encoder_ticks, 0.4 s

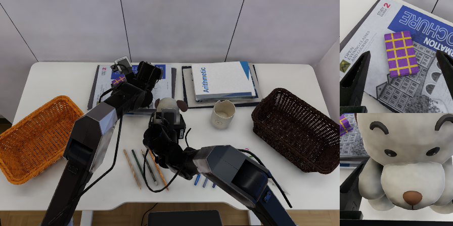R joints 53 137 -72 -33 -47 29, 417 9 97, 93 1 -36, -2 -100 -6, 89. L joints -28 148 -123 27 45 -43, 549 156 124, 73 41 -55, 49 -87 0, 84. Camera -1 19 873, 49 -2 -87, -2 -100 2
2651,3611,1229,1678,1515,2376,89,1726,3737,652,2359,2557,1559,84

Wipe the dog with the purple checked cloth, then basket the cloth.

2654,3604,1224,1683,1513,2377,62,1726,3737,652,2359,2557,1559,83
